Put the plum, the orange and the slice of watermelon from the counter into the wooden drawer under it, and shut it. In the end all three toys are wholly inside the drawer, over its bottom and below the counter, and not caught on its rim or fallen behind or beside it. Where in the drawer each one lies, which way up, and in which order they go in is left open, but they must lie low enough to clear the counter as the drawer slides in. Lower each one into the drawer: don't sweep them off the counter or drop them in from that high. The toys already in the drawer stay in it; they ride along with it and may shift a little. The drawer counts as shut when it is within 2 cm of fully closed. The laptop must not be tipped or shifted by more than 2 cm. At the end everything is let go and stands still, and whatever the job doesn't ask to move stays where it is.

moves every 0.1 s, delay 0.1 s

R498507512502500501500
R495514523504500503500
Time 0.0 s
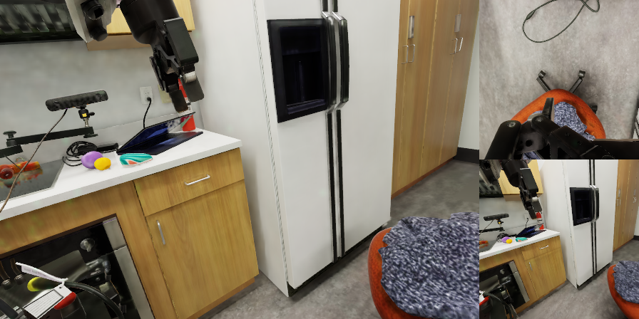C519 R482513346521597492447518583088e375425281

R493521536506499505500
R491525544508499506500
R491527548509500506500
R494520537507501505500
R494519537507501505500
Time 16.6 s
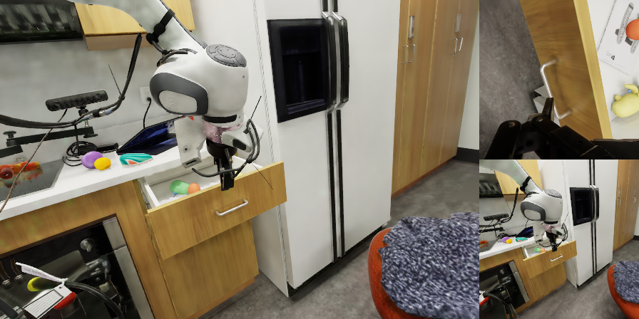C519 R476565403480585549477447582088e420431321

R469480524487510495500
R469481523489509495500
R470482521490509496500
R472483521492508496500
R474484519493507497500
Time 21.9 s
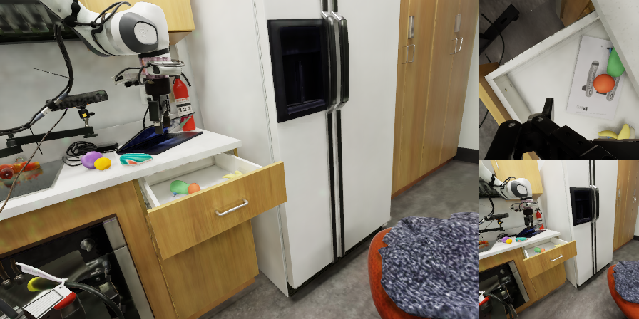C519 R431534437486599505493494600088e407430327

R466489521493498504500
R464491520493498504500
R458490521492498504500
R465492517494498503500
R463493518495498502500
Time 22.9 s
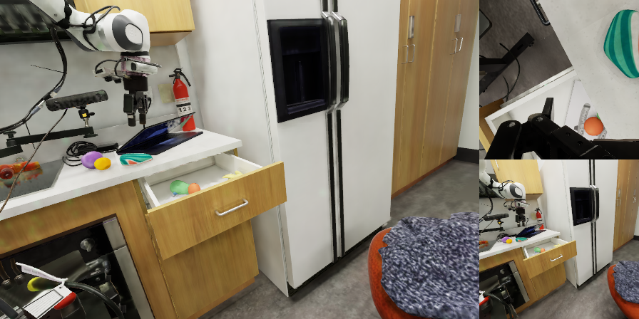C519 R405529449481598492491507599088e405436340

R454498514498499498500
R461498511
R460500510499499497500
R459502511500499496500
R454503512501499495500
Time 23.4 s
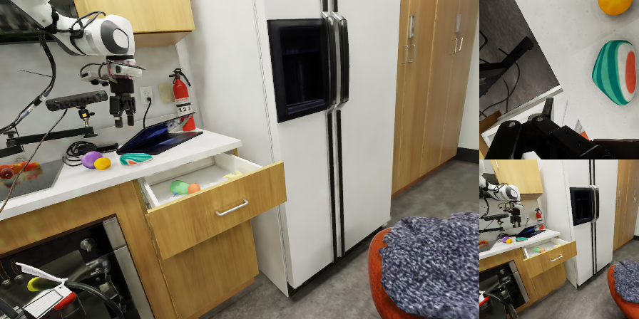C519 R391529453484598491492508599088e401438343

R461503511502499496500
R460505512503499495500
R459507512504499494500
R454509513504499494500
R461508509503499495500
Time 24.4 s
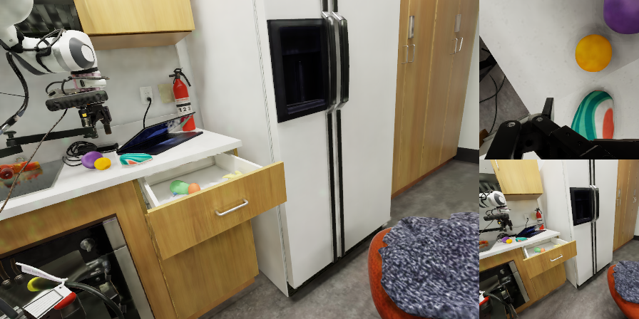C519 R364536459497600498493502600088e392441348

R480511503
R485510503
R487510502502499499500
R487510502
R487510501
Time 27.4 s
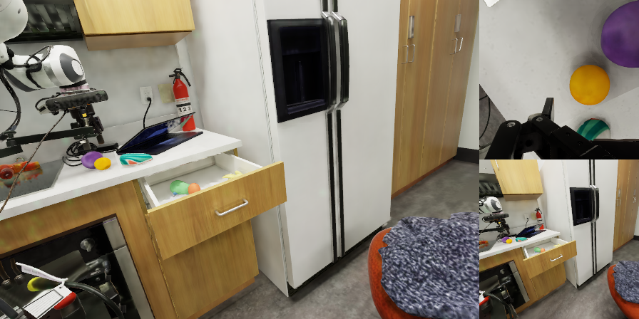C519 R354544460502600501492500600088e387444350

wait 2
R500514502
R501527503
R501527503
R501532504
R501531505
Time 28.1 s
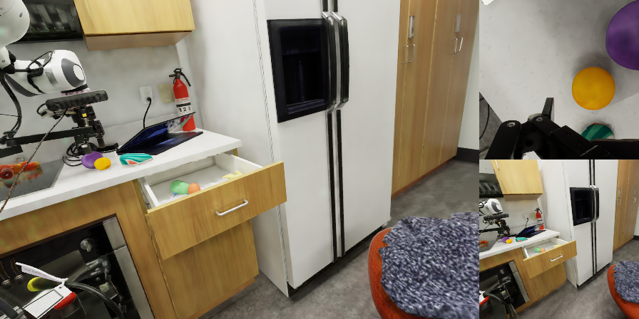C519 R355549459502600501492499600088e387444351

R500530506
R500528506
R500521506
R501518506
R501515506
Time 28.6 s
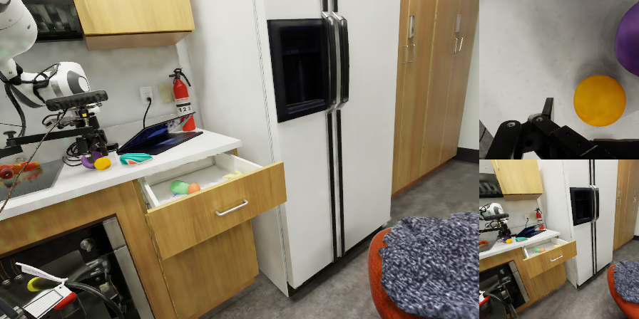C519 R355557459501600500492500600088e387447353

R501515506
R501515506
R501514505
R501514505
R501514505
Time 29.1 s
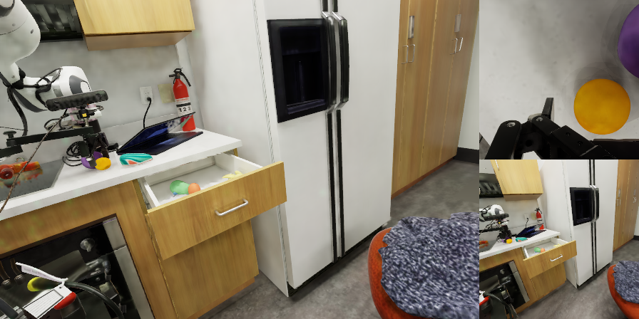C519 R355560459500600500492500600088e387448354

R501512506501500499460
R501510506501500499460
R502508506500500499460
R502507505500500499460
R501506505500500499460
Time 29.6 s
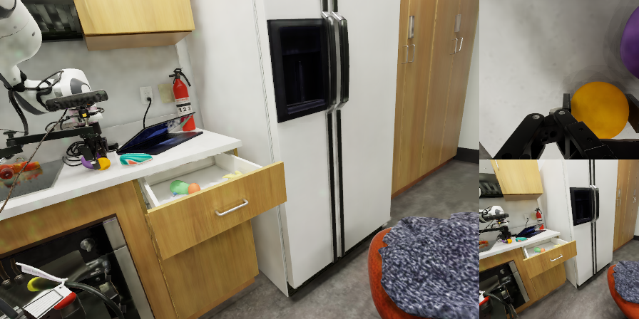C519 R355562459500600501493499600051e387448355

R501506505500500499460
R501505505500500499460
R500503505500500500460
R499503504
R499503503
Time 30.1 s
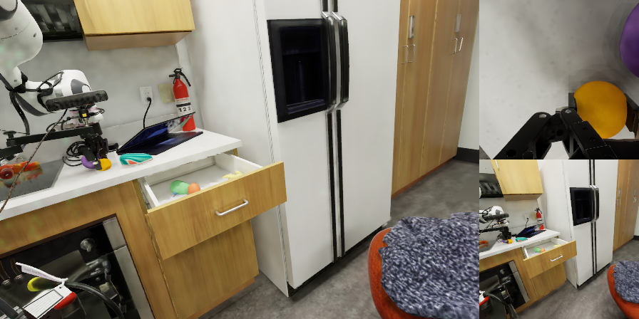C519 R355563460501600501492499600047e387449355

R499503502
R499503500
R500503499
R500503499
R500503498
R500503498
R500503498
R500503498
R500503498
R500503498
R500489498
R500476498
R511456497
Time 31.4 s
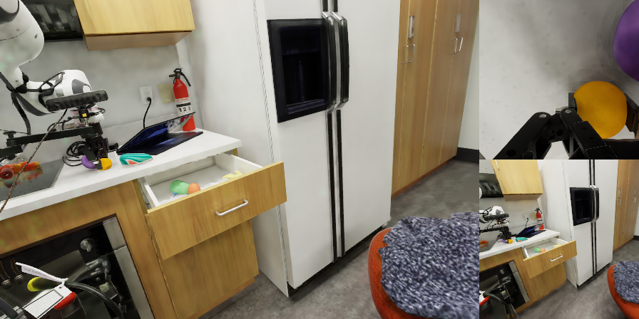C519 R355563461501600502493498600047e387449356

R521439494
R534439491
R542447487
R544460484498497501490
R532474483498497502490
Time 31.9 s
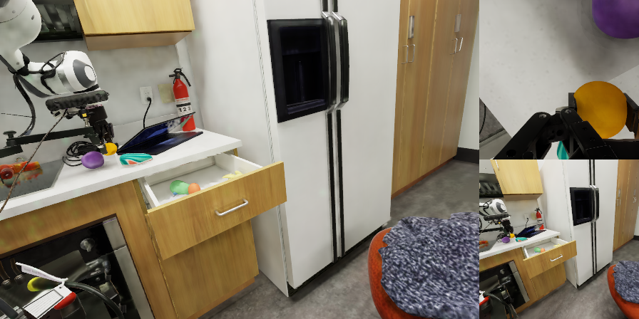C519 R365548464503600503495498600047e390445352

R531482481498497502490
R532486479498497503490
R538485478498497503490
R531485478498497503490
R532485478498497503490
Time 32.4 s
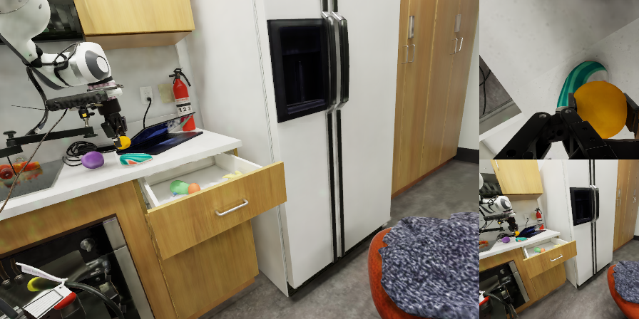C519 R380545464504600502495498600047e395443350

R533486477498497503490
R537487477498497504490
R529488478498498504490
R530489478499498504490
R531489478499497504490
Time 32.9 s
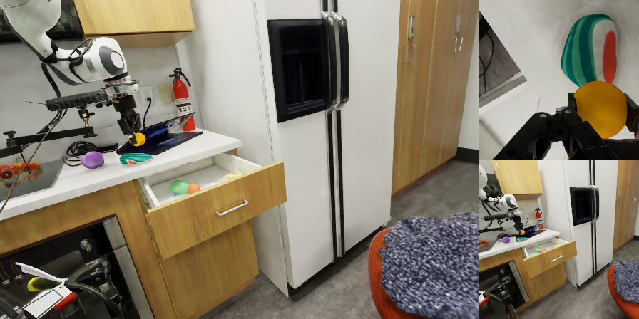C519 R396544463504600502495498600047e399442349

R536490478499497504490
R527490480499497504490
R529491481499497504490
R530493481500496504490
R534494481500496504490
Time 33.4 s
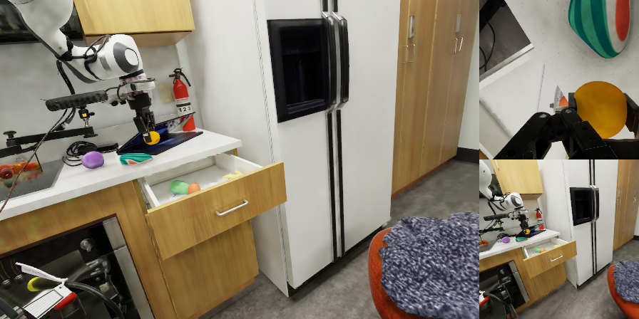C519 R410544462504600501494499600047e403442348

R526494482500496504490
R527496484500494504490
R528498485500492504490
R533500486500491504490
R526500488501493504490
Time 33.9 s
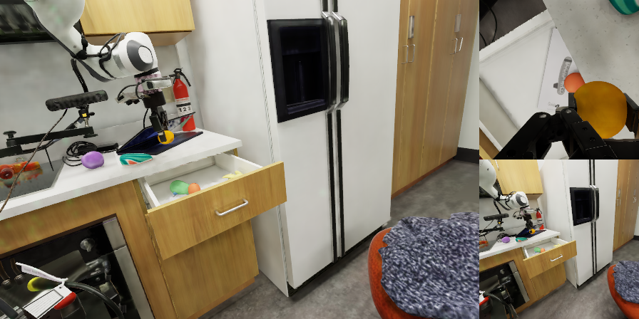C519 R425545459505600500490500599047e407442347

R527505490501492505490
R528508492501490505490
R532511493501489504490
R525508495502491504490
R524512497502491504490
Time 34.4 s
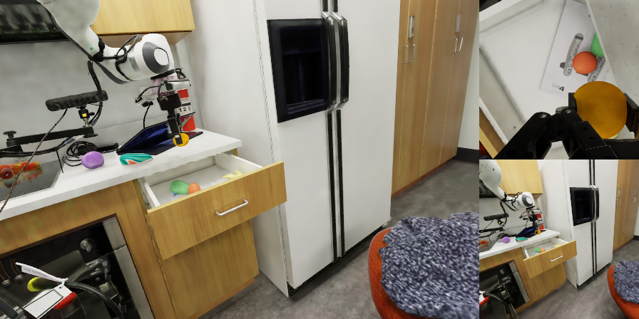C519 R439549456504600499481501598047e412444348

R524516498502490504490
R527521498502488504490
R521516500502490504490
R519521501501490503490
R516525502501489503490
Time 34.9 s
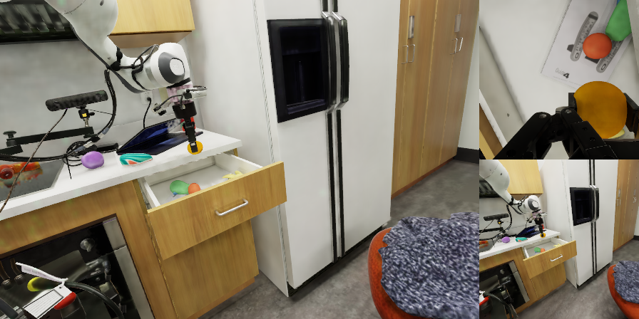C519 R450558454503600500471501596047e416447350

R516531502502488503490
R513524502502490503490
R512527501502490502490
R510529501501490502490
R509534502501488502490
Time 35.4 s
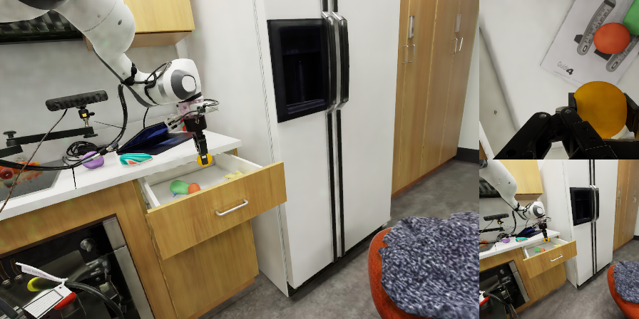C519 R456571454502600500462501592047e421453354

R507526502501490501490
R507529503502490501490
R506531503502491501490
R505534503501490501490
R504527503501491501490
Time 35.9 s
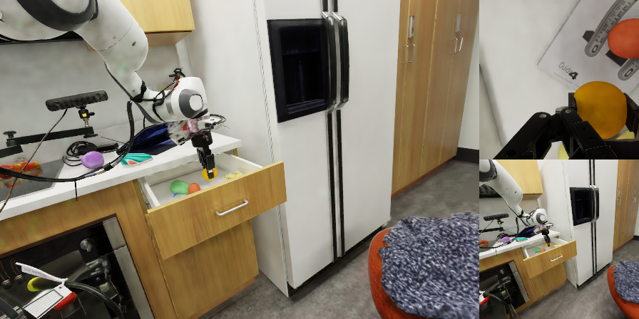C519 R458586454501600500453500588047e424460357

R504524504501493501490
R503519504502494500490
R503515504502494500490
R502512503502495500490
R502507503501495501490
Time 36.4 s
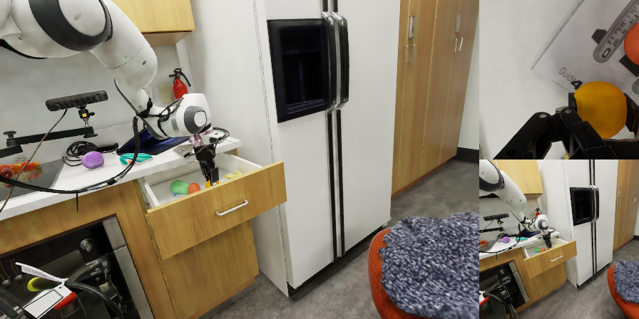C519 R459598454501600500449500586047e426467361

R503504503501496501490
R503502503501496501490
R503502503501497501490
R503502502501497500490
R503503502501497500490
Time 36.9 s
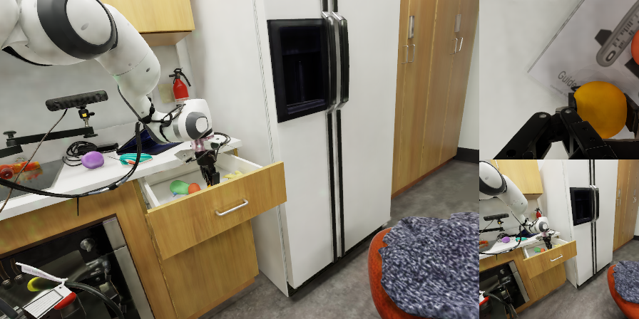C519 R459602454501600500448500585047e426470362

R502505502501497500490
R502505502501497501540
R502505501501497501540
R502504501501497501540
R502503501501497501533
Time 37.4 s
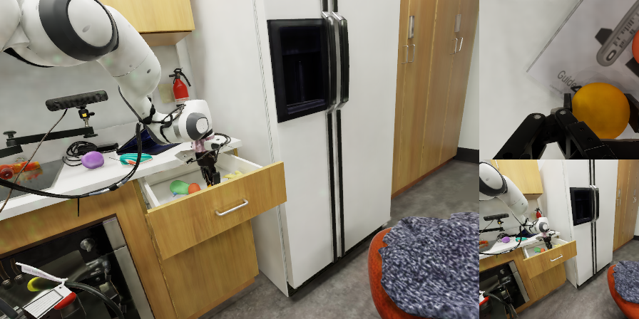C519 R459603454501600500448501585060e426471362

R503498502502497500522
R503494503502497500510
R502493502
R500493500
R499495499
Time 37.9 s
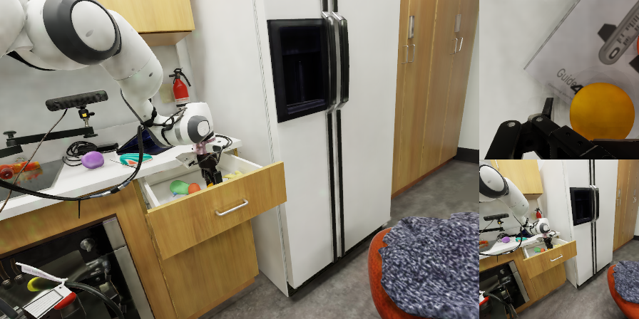C519 R460604455501600501446500584088e427472363

R498496498
R497496498
R497497497
R497498497
R496499496
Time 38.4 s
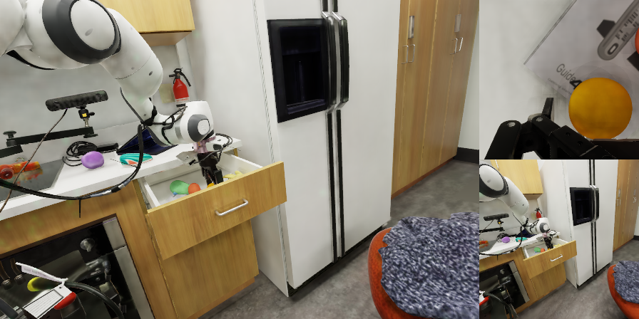C519 R460603456501600502445499584088e427472363

R496500496
R496500496
R497500497
R498499499
hold
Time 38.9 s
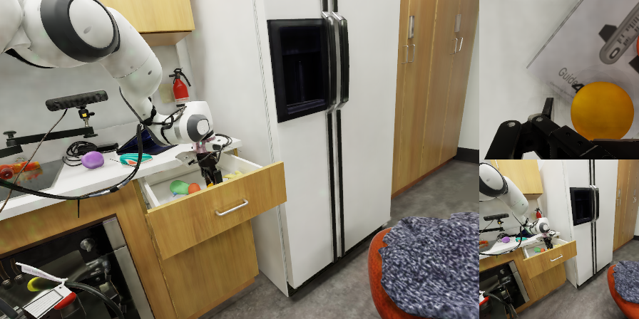C519 R459603455501600501445499584088e427471362

hold
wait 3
R500488500
R500474500
R500452500
R499435497
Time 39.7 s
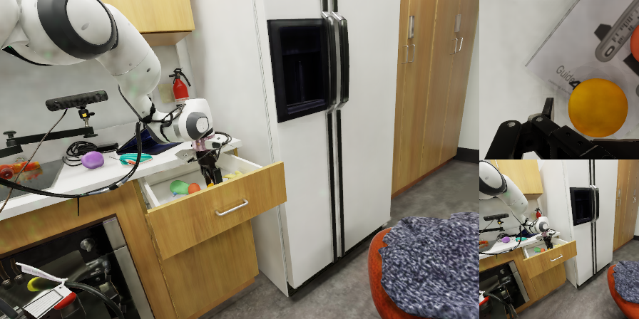C519 R459600455501600502446498584088e426469361

R495424495498501502500
R491420494497502502500
R483423494497502503500
R477427495497502503500
R466435497497503503500
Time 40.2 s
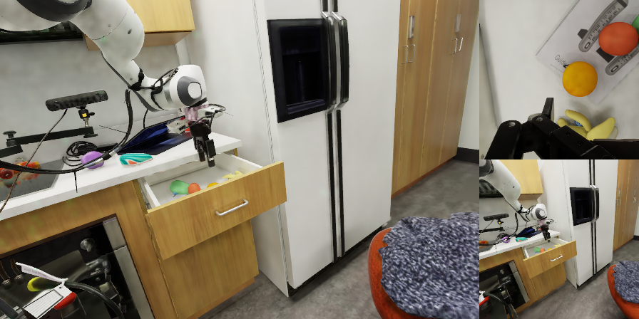C519 R457572456498600501446498584088e423455354

R458441499497504503500
R448451502497505502500
R442457505496506502500
R444468507496506501500
R449477507497506501500
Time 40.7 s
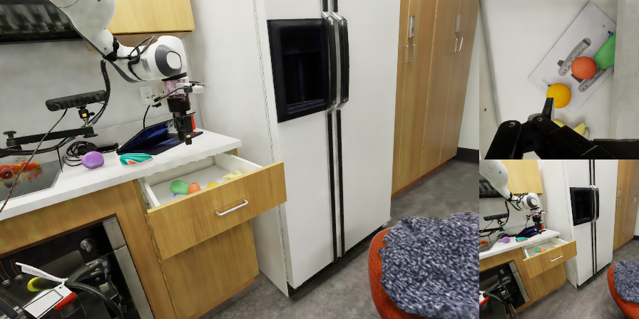C519 R439550456493600499447497585088e416446348

R455482508497506501500
R471489506498505500500
R472491507498505500500
R469490509498506501500
R462489511497506501500
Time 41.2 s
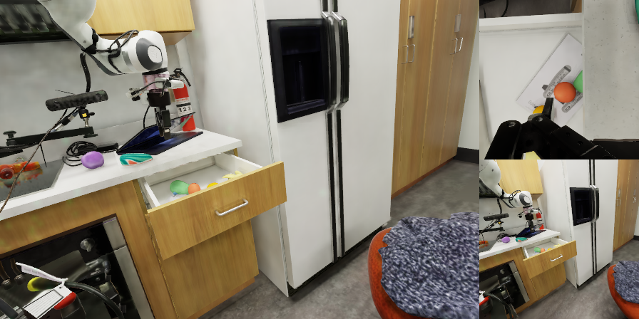C519 R423545458491600497449498586088e411444348

R470490511498505500500
R469490513498505500500
R467491515498505500500
R462491517498506501500
R471493516498505500500
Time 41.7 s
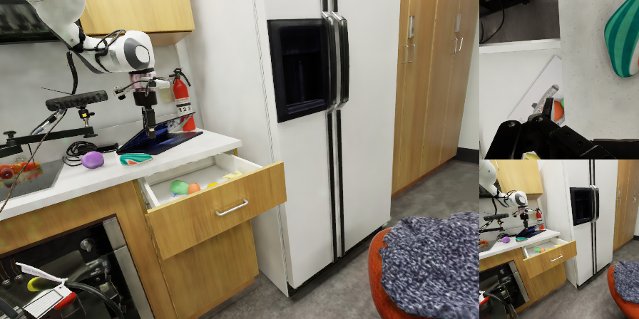C519 R409542460489599496450498587088e408443348

R469497518498505500500
R470501519498505500500
R469504520498505500500
R471505521498505500500
R480505519498505500500
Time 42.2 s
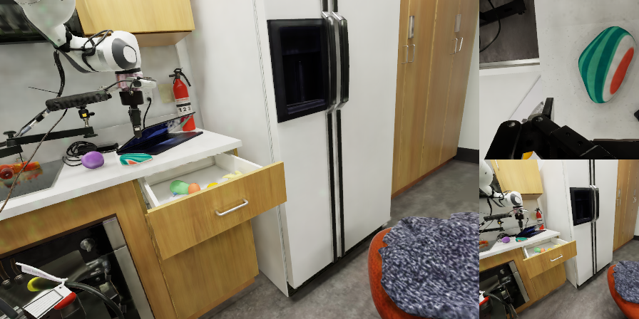C519 R395540462488599496452498587088e404444350

R486508517498505500500
R491510515499505500500
R492511514499504500500
R493511515499504499500
R492511516500504499500
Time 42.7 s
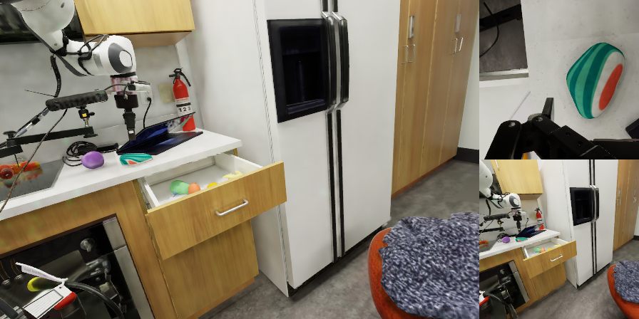C519 R390542463487599495452499588088e403446352

R492510517500504499500
R493510517500504499500
R494510517500505499500
R496509517501505499500
R498507517501505499500
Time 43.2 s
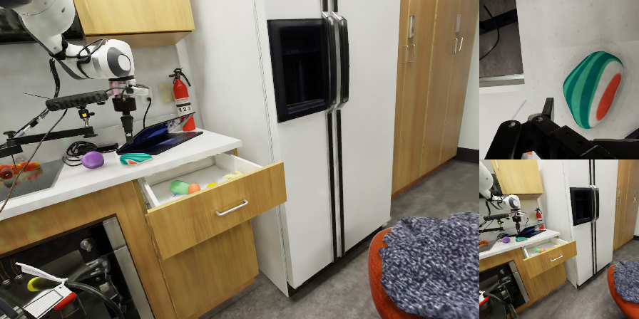C519 R387545463487599493452500588088e402447353

R500505516501504499500
R500504516501504498500
R501504516501504498500
R501504516501504498500
R501504514501503498500
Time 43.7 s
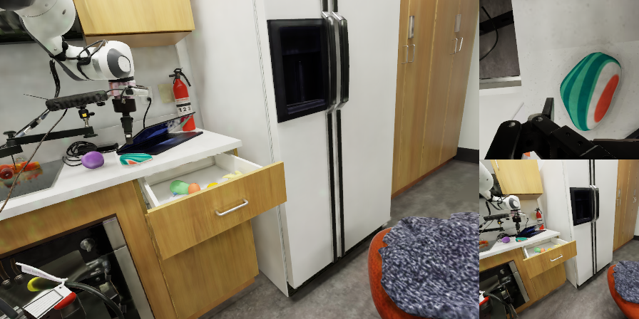C519 R386545464487599494453499588088e402447354

R503502512
R505500508
R505499504
R504498500
R502498497
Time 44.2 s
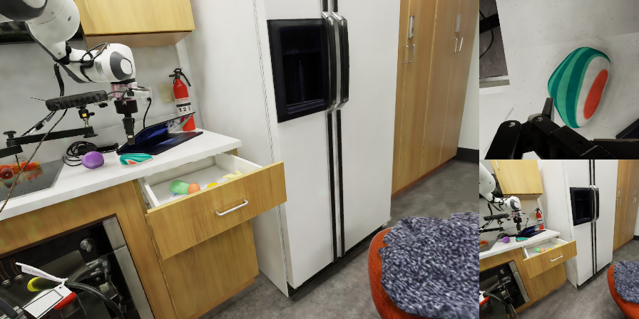C519 R386547468488599495455499589088e402450356

R501498496
R500498496
R500498496
R501498496
R501498496
R501498496
R500498496
R500498496
R500499496
R500500497
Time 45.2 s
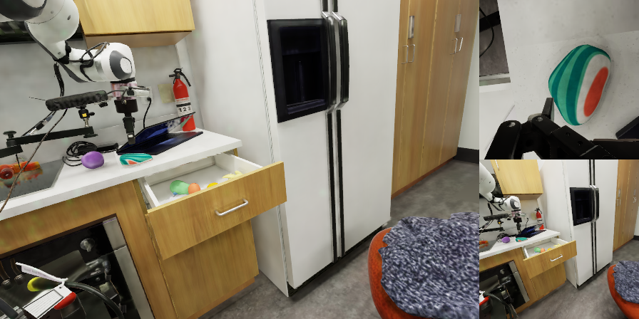C519 R386546468488599495455499589088e402450356

R500501497
R500502498
R500501498
hold
hold
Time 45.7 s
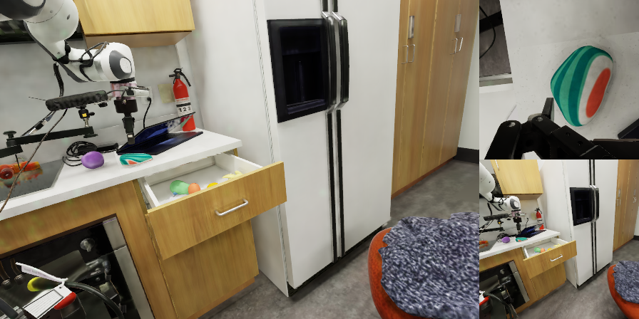C519 R386546467489599495455500589088e402450356

hold
hold
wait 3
R499504499500504499500
R499508496499509496500
R498512495499515493500
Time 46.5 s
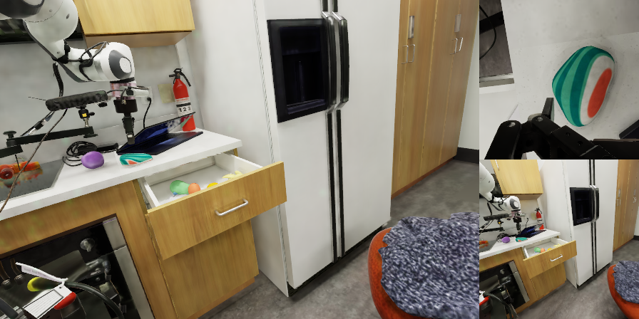C519 R386546466489599494457500590088e401449356

R498514494498518490500
R498516495498520489500
R498517496497521488500
R500522498498515492500
R500525500499509495500
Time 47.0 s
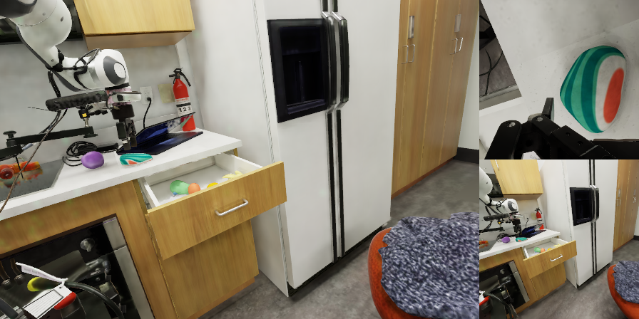C519 R386552463499600492479507597088e398449356

R501527502500504498500
R502527504
R501521505
R499518506
R498515506
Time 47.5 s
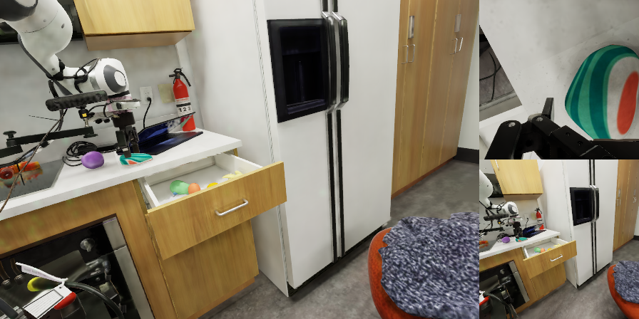C519 R387558462502600491484509598088e397450357

R498515506
R499516506
R499514506
R499515506
R499515506
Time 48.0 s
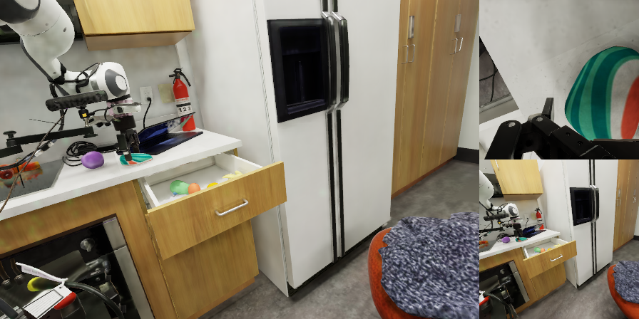C519 R387561462501600491484509598088e397451357

R499513506
R499510506
R499508506
R499507506
R499507506
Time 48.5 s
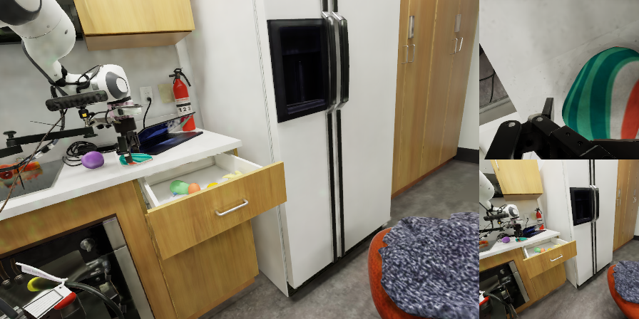C519 R387563462502600491484509598088e397452358

R499507507
R498507506
R498505505
R498502505
R499499504
R500498504
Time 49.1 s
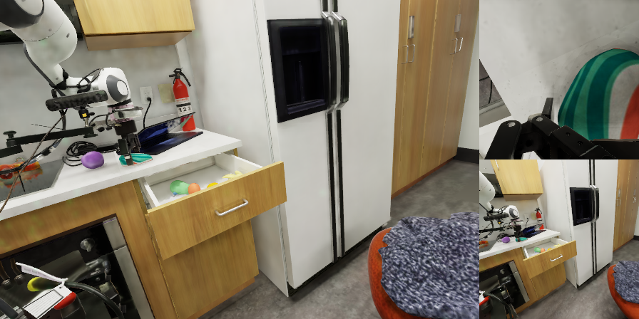C519 R386565462502600492485508598088e397453359

R500498503
hold
hold
hold
R500500498
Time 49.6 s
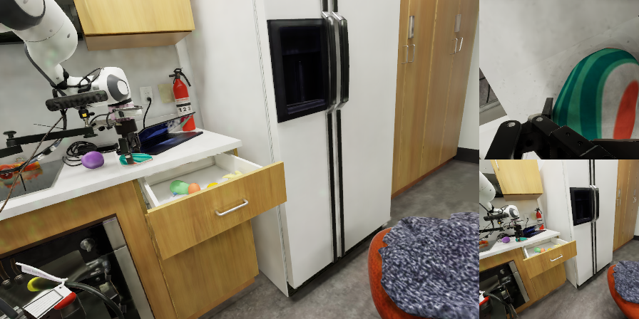C519 R386565464502600493485507599088e397453359

R500499498
R500499498
hold
hold
hold
hold
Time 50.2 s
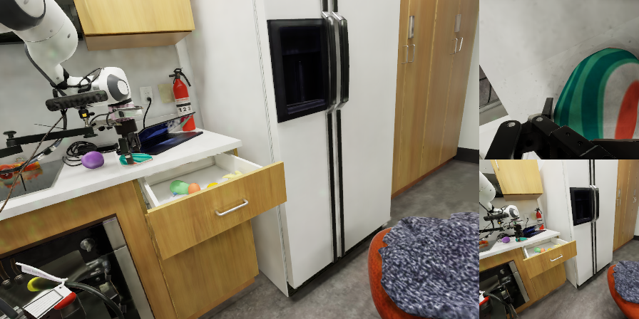C519 R386565463502600492485508598088e397453359

R500500499500500500460
R500500500500500500460
R500500500500500500460
R500500499500500500460
R500500499500500500460
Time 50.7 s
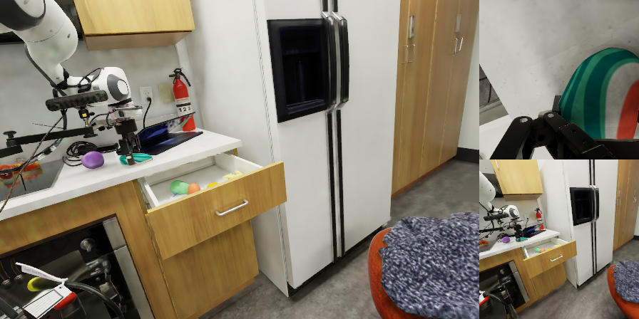C519 R386565463502600492485508598073e397453359

R500500499500500500460
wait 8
R500486499
R501473498
R518461487500506500490
R535453475500512501490
R545458469499516502490
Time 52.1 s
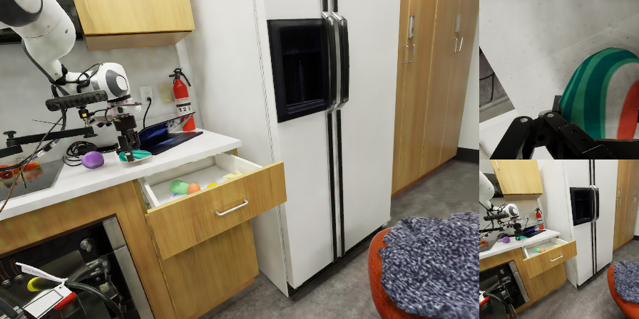C519 R388560463503600492487509599073e397451357

R547467464499517503490
R542476463499517504490
R527486470499513503490
R524490471499514503490
R525492472499515504490
